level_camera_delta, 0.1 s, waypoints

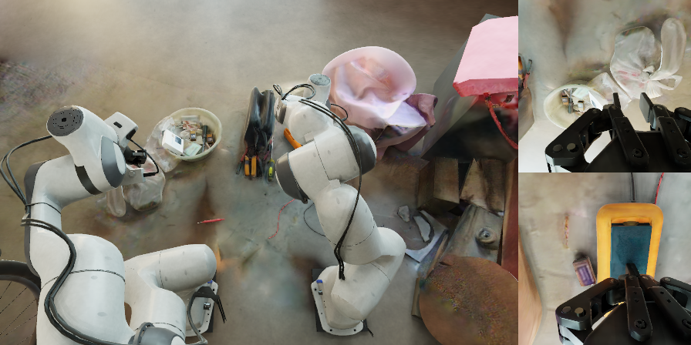R 209 1051 718, 0 100 0, -88 0 -47, 0. L -377 782 433, -4 97 26, -99 0 -15, 31. Camera 1117, 1 89 46, 100 -1 0

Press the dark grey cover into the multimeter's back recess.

R501510500499500499501 L500500500499500500499
